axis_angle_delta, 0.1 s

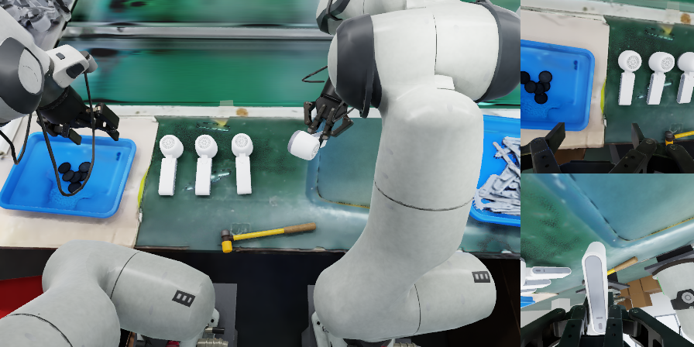R 405 -118 129, -72 40 -56, -56 -82 14, 22. L 338 375 234, 3 -15 -99, 4 -99 15, 86. Camera -99 -5 907, 47 3 -88, 2 -100 -2

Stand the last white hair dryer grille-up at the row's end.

right position: -0.1 0.6 0.7; rotation: -0.17 0.64 -0.75 24.1; gripper: 0.0
left position: 1.7 -9.2 1.3; rotation: -0.75 -0.08 0.66 3.7; gripper: 8.6
